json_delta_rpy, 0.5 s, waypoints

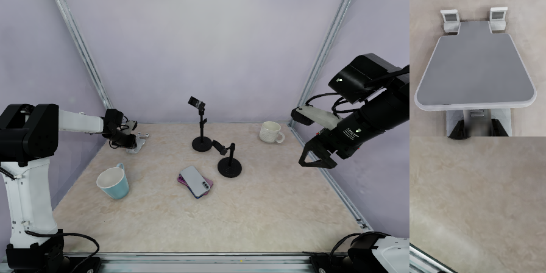R 194 -282 286, 28 20 -94, 58 -81 0, 91. L 510 385 29, 50 -8 -86, -17 -99 0, 23. Camera -84 1 575, 77 0 -64, 0 -100 0

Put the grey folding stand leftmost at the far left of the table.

{"right": {"position": {"x": 0.6, "y": 0.1, "z": -0.3}, "rotation": {"roll": 0.0, "pitch": -0.2, "yaw": -0.2}, "grip": 1.00}, "left": {"position": {"x": 2.0, "y": 0.0, "z": 0.0}, "rotation": {"roll": 0.0, "pitch": 0.3, "yaw": -0.2}, "grip": 0.57}}
